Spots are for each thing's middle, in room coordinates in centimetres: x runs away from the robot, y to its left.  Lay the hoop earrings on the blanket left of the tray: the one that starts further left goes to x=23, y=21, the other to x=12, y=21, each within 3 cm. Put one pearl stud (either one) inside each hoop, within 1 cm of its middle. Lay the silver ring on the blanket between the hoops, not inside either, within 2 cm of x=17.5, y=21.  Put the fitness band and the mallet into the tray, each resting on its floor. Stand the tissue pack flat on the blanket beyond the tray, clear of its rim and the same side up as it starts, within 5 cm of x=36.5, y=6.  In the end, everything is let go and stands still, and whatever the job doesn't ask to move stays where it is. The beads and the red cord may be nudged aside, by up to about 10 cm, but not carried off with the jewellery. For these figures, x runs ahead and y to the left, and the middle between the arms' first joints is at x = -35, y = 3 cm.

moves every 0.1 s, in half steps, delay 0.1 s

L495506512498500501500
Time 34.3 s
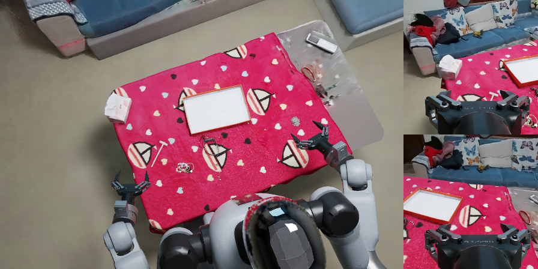C577 R599813335461558572587497550102e630773192 L431812293498557582600503500102e470766149

L491510524496502499500
L482518543492504500500e411512532
L474526556490504501500e384510545
L469538575485508500500
L462546587482508502500
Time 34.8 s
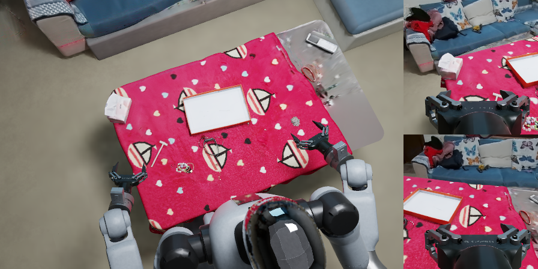C577 R599813335461558572587497550102e630773192 L427817303501563578600503497102e450767158

L454546600482508502500
L453552598480508502500e321424631
L444556597478508505500e352424645
L446556596476508505500
L441554598478506503500
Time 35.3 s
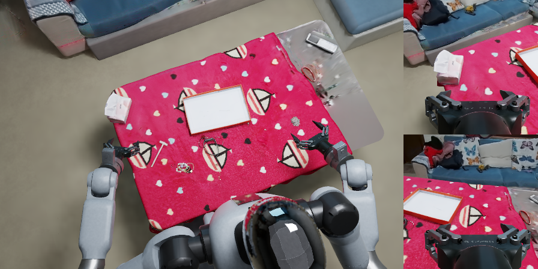C577 R599813335461558572587497550102e630773192 L418828330507575566599502488102e411758190

L439552599478506503500
L437554599478506503500e461460663
L431554609476508505500e477460681
L426552611476508505500e493460685
L426546611477506507500e509468684
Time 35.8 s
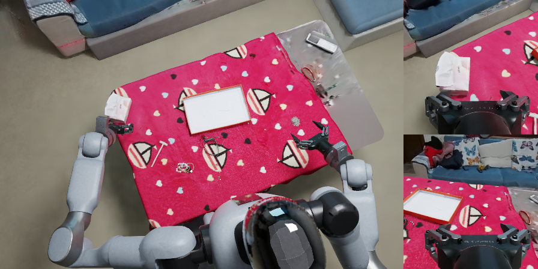C577 R599813335461558572587497550102e630773192 L410841352511584552598499480102e400751224

L425530595482504508500e518476652
L438516563489500505500
L460516525493498504500
L483510514
L494502506
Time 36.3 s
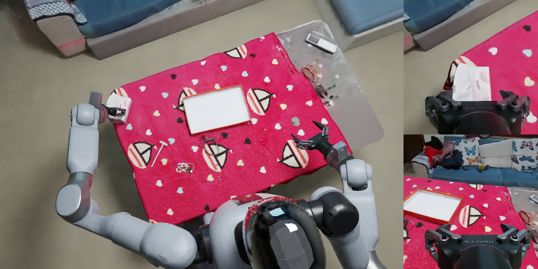C577 R599813335461558572587497550102e630773192 L399847368510590542597500477102e403748252

L496502501e499490504
Le499490503
hold
hold
hold
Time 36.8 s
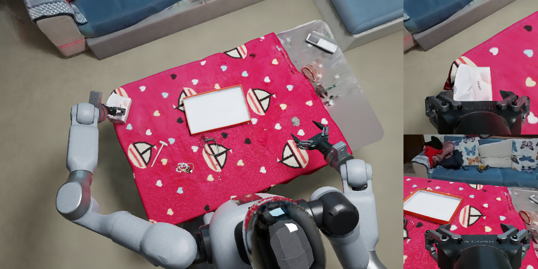C577 R599813335461558572587497550102e630773192 L399848369510590542597500477102e404747254

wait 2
L499506504
L499516504
L504530505
L503542503
L503552503500498500500
L501556504e517512526
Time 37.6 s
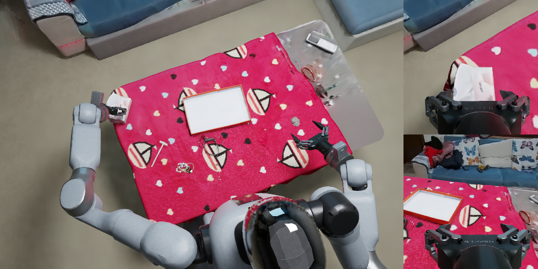C577 R599813335461558572587497550102e630773192 L399854371510590543597500477102e406750257

L503550503e515508529
L497540505
L495526506
L500522500
L499512498
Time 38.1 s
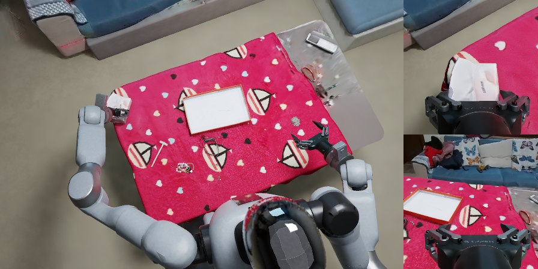C577 R599813335461558572587497550102e630773192 L399863372510590543597500478102e409753262

L503506497
L504504499
L504502499
L504502499
L503502497
L504502499
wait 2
L502502499500500500468
L502502499500500500468
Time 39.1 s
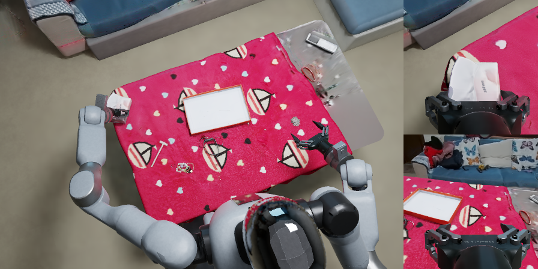C577 R599813335461558572587497550102e630773192 L399864372509590543598500478097e410753262

L500500500500500500477
L500500500500500500490
L500500500500500500492
L500500500500500500493
L500490500500500500493
L500480500
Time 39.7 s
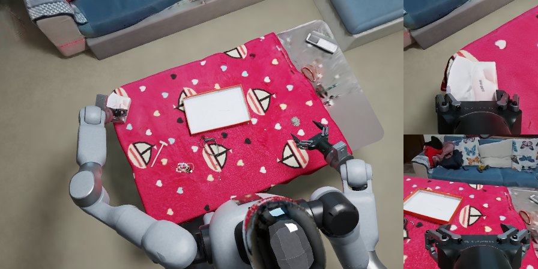C577 R599813335461558572587497550102e630773192 L400864372510590542597500478078e409753262

L498460501
L495446504
L497448505e484464495
L500458506e487466498
L496478501
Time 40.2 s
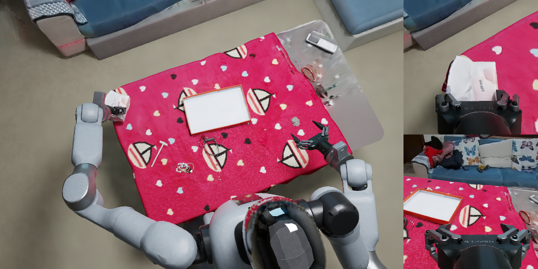C577 R599813335461558572587497550102e630773192 L400855372510590542597500478078e406748260

L496492501
L496496501
L496496501
L496496501
L496496501
L496496501
L498496501
hold
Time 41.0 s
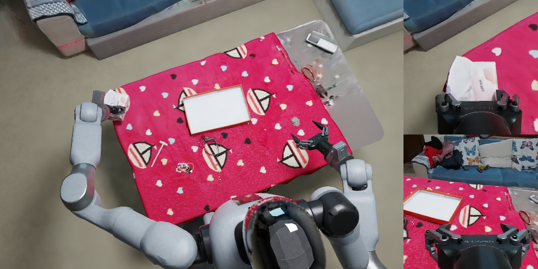C577 R599813335461558572587497550102e630773192 L399854372510590542597500477078e406746260

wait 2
L508490504
L515478508
L543474522
L562478531
L595488542
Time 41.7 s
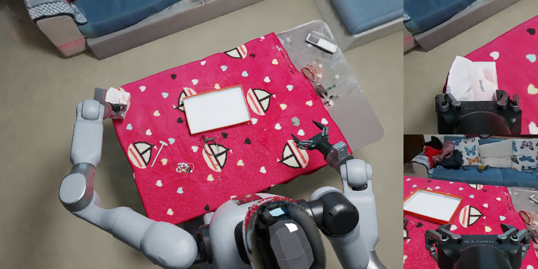C577 R599813335461558572587497550102e630773192 L402850373509590542598501479078e405745260

L610492551e522490550
L622498554e530478564
L615500552
L614500550
L619500551e549488569
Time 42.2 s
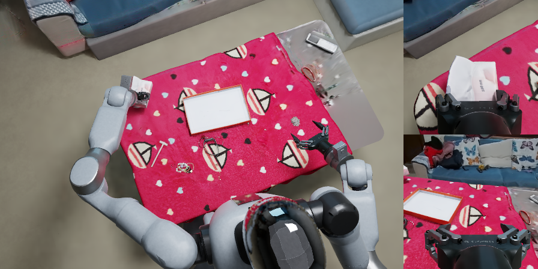C577 R599813335461558572587497550102e630773192 L431848387509590543598500479078e413743273

L615500552e556488571
L609500554
L607500553
L609500554
L608510552e587504563
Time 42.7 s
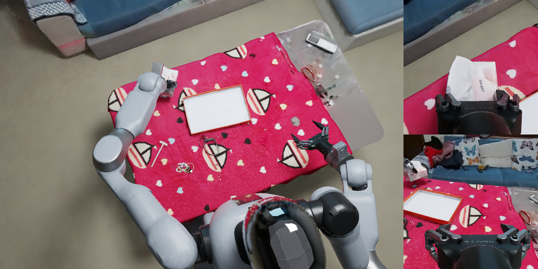C577 R599813335461558572587497550102e630773192 L461848401510590543597500478078e428743290

L602520552e596510560
L572542542
L549562531
L517568514
L505556509
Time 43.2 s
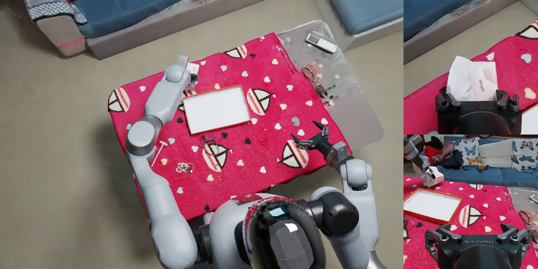C577 R599813335461558572587497550102e630773192 L484858411510590542597500477078e449748301

L496534508
L497520503
L501506502e513494507
Le508492506
hold
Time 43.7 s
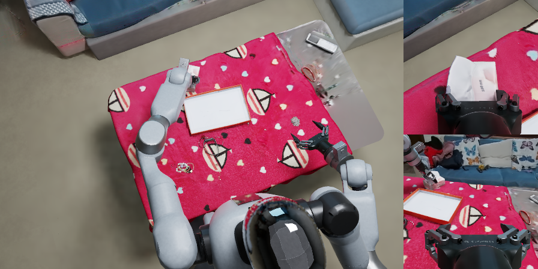C577 R599813335461558572587497550102e630773192 L483864411510590542598500478078e455752303

L504500501
L507500502
L507500502
hold
hold
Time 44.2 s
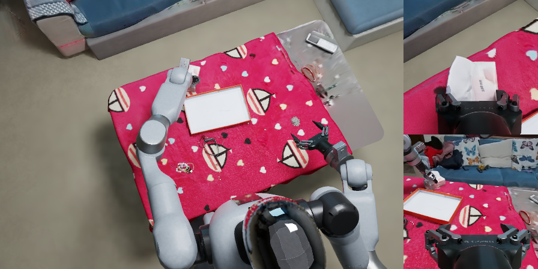C577 R599813335461558572587497550102e630773192 L484864412510590542597500478078e456752303

hold
L500502500500500500524
L500500500500500500524
L500500500500500500518
L499500498500500500506
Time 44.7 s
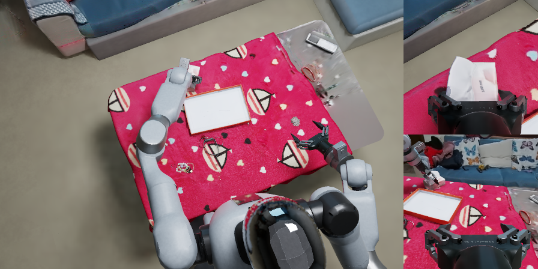C577 R599813335461558572587497550102e630773192 L484864412510590543597500478096e456752303

L499488490
L497474482e463468497
L494448473e439446492
L494432460
L491428432
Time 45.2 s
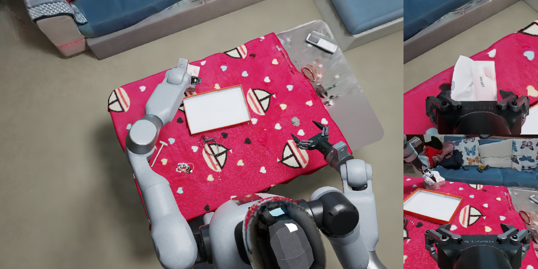C577 R599813335461558572587497550102e630773192 L481857408509590543598501479101e446744301

L493428410497508499500
L482464388497512497500
L474498378499512496500e412458433
L461524368497510499500e422466430
L463522369498512501500
